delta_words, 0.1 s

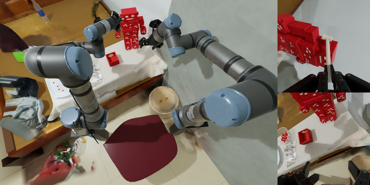R 49 724 668, -37 88 29, 93 34 14, 88. L -127 661 870, 47 33 82, -7 -91 40, 10. Camera 1007, 0 91 42, 100 0 0

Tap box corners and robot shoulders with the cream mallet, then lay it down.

R right 18 up 14 near 12 tipaway 1 tipright 3 L down 1 tipaway 0 close 10
